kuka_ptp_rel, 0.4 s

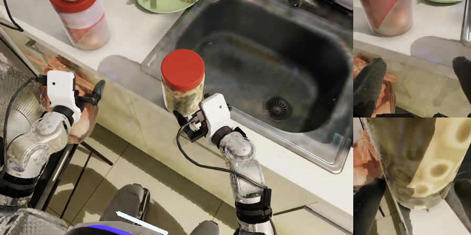R joints -32 -18 19 -11 21 53 25, 355 31 54, 57 76 -31, 80 -60 -2, 71. L joints 7 37 19 -32 -56 47 22, 316 290 68, 93 18 -32, 19 -98 1, 72. Camera 73 -38 618, 39 15 -91, 36 -93 0

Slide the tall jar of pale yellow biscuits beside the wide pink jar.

R: PTP_REL {A1 -9.54, A2 14.88, A3 4.69, A4 19.89, A5 -4.33, A6 -6.81, A7 -7.03}
R: GRIP(71.7)
L: PTP_REL {A1 0.01, A2 0.00, A3 0.00, A4 0.00, A5 -0.03, A6 0.16, A7 0.00}
L: GRIP(71.9)
